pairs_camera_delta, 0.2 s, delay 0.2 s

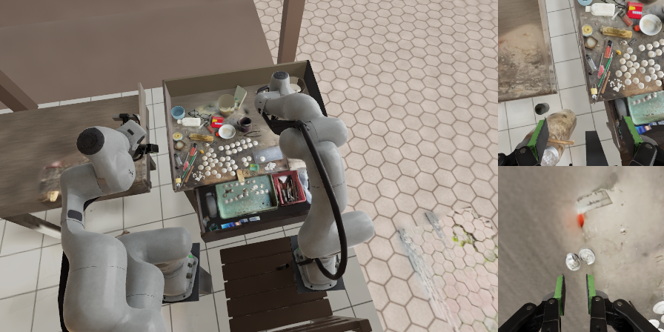R 141 -242 1493, 1 48 88, -25 85 -46, 29. L -397 -55 997, -3 1 100, 100 -7 3, 88. Camera 1238, 0 -47 -88

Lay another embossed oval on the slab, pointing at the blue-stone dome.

R: position x=+4 y=-2 z=+3 rotation rx=+0.4 ry=+0.6 rz=+0.6 grip=-1
